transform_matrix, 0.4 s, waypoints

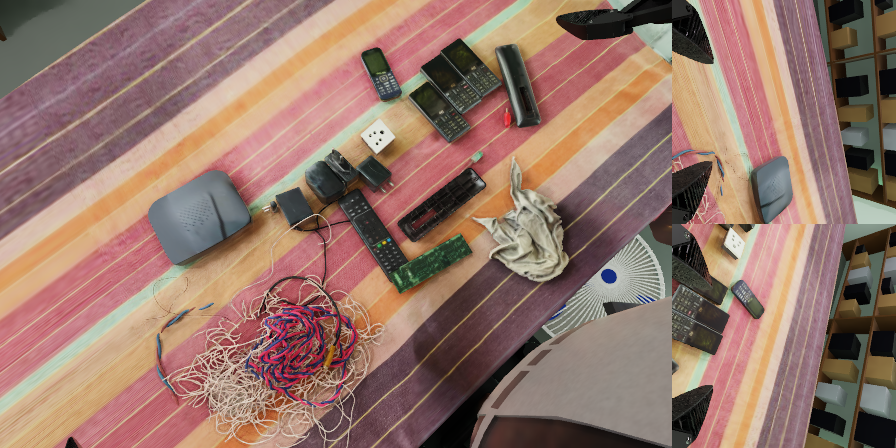R 378 -452 233, 76 29 -58, 36 -93 1, 92. L 371 454 219, 74 -29 -60, -38 -93 -1, 92. Camera 233 114 771, 19 -16 -97, -66 -75 0
right matrix: 0.535 0.360 0.765 0.378 0.212 -0.933 0.291 -0.452 0.818 0.007 -0.575 0.233; gripper: 0.092
left matrix: 0.553 -0.376 0.743 0.371 -0.235 -0.927 -0.294 0.454 0.799 -0.012 -0.601 0.219; gripper: 0.092

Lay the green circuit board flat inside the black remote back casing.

right matrix: 0.523 0.407 0.749 0.399 0.281 -0.912 0.300 -0.430 0.805 0.054 -0.591 0.237
